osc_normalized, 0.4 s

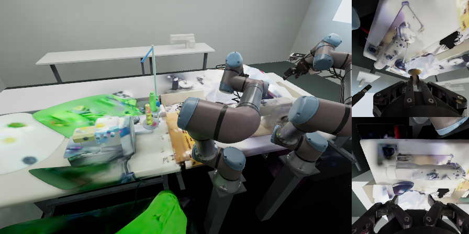R 372 -311 571, 47 -1 -88, 1 100 0, 87. L 431 28 580, 55 -56 -62, 71 70 0, 13. Camera -459 662 1048, 77 -19 -61, -24 -97 0

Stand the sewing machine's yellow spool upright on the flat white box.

[0.000, 0.000, 0.000, 0.000, 0.000, 0.000, -0.99, 0.501, 0.536, -0.026, 0.002, 0.000, 0.590, 1.00]
